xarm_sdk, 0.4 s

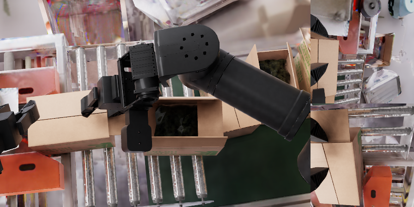R 456 95 302, 4 45 -89, 6 89 45, 46. L 464 241 382, 54 -18 -82, -7 -98 17, 45. Camera 200 19 1209, 27 -5 -96, -18 -98 0
right.set_servo_cartesian([456.0, 95.0, 302.0, 153.4, 0.2, 175.8])
right.set_gripper_position(412)
left.set_servo_cartesian([464.1, 240.9, 382.4, 168.1, -33.2, 2.4])
left.set_gripper_position(408)

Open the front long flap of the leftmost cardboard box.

right.set_servo_cartesian([456.6, 102.6, 309.9, 153.1, 0.0, 175.5])
right.set_gripper_position(408)
left.set_servo_cartesian([464.2, 241.1, 382.4, 168.1, -33.2, 2.4])
left.set_gripper_position(403)
